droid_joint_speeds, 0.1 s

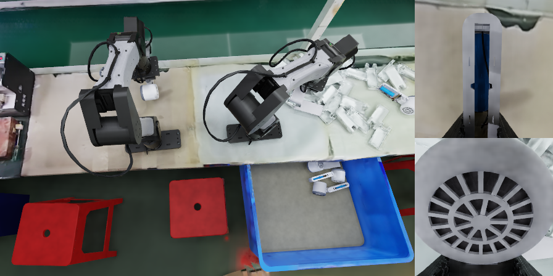R joints -60 63 46 -57 -8 -28, 131 -361 111, 26 -17 -95, -51 -86 1, 41. L joints -2 70 46 -56 0 -6, 220 177 90, 18 0 -98, 5 -100 1, 20. Camera -247 12 859, 27 -3 -96, -10 -100 0

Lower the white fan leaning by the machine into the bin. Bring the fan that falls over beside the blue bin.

[-0.73, 0.14, 0.05, -0.02, -0.11, -0.41, 1.00, -0.67, 0.20, 0.12, 0.04, -0.18, -0.66, 1.00]
